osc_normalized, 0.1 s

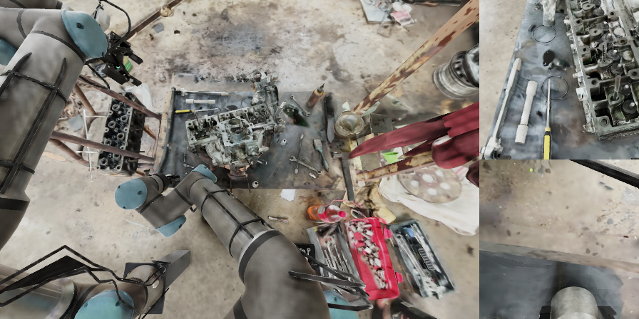R 410 260 29, 34 6 -94, -17 99 0, 38. L 710 297 306, 7 -48 -88, -99 -13 0, 87. Camera 256 -36 792, 31 -1 -95, 2 -100 2

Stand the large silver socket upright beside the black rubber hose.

[0.000, -0.001, 0.033, 0.000, 0.000, 0.000, -0.18, 0.000, 0.000, 0.000, 0.000, 0.000, 0.000, -1.00]
